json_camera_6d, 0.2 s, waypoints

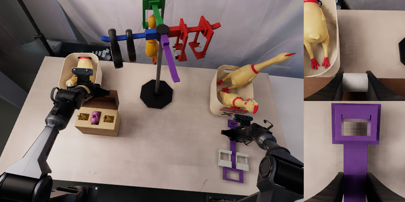R 408 176 897, 2 25 97, 98 17 -6, 26. L -244 -58 767, 4 -23 97, 100 9 -2, 28. Camera 902, 2 -44 -90
{"right": {"position": [0.408, 0.176, 0.897], "rotation": [0.181, -0.952, 0.247, 0.983, 0.170, -0.063], "gripper": 0.026}, "left": {"position": [-0.244, -0.058, 0.767], "rotation": [0.082, -0.968, -0.238, 0.996, 0.090, -0.021], "gripper": 0.028}}

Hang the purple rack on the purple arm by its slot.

{"right": {"position": [0.408, 0.176, 0.897], "rotation": [0.181, -0.952, 0.247, 0.983, 0.171, -0.063], "gripper": 0.000}, "left": {"position": [-0.242, -0.067, 0.777], "rotation": [0.081, -0.964, -0.255, 0.996, 0.090, -0.021], "gripper": 0.000}}
